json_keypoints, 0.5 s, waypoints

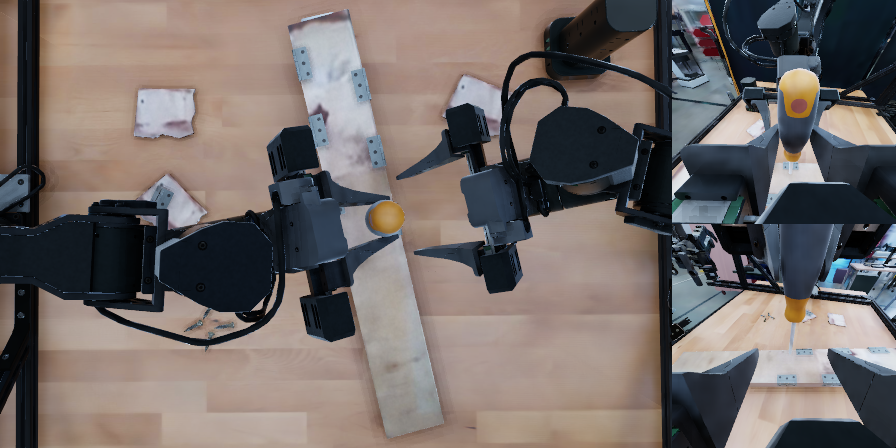R 25 -71 161, -19 87 -46, 97 23 3, 77. L 16 -27 230, 19 -91 -38, -98 -21 1, 32. Camera 2 14 750, 2 0 -100, -1 -100 0
{"right": {"points": [47.6, -175.4, 216.1, -22.4, -82.5, 159.4, 72.1, -60.1, 162.6]}, "left": {"points": [-7.1, 82.0, 275.1, -9.4, -32.2, 230.1, 41.3, -21.4, 229.8]}}

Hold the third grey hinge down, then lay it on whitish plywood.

{"right": {"points": [43.0, -165.4, 117.4, -25.7, -73.1, 57.8, 69.1, -50.4, 63.8]}, "left": {"points": [-10.1, 93.8, 242.2, -5.3, -24.2, 213.4, 32.3, -16.3, 212.9]}}
